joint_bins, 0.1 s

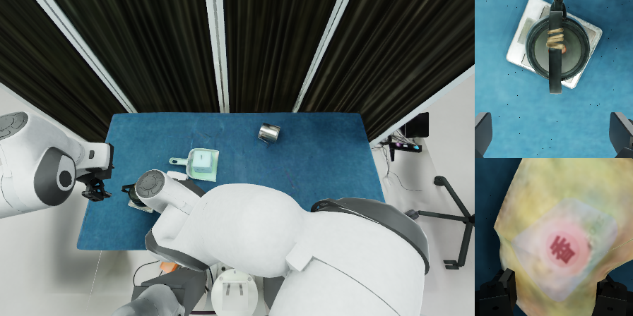R joints 34 26 21 -126 -14 149 29, 312 205 51, -3 1 -100, -16 -99 -1, 45. L joints 4 -18 20 -152 9 135 51, 370 407 201, 0 0 -100, -98 -19 0, 85. Camera 195 1 845, 39 1 -92, 5 -100 1

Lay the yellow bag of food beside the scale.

128 130 127 128 127 130 128 18 128 128 128 128 128 128 128 255
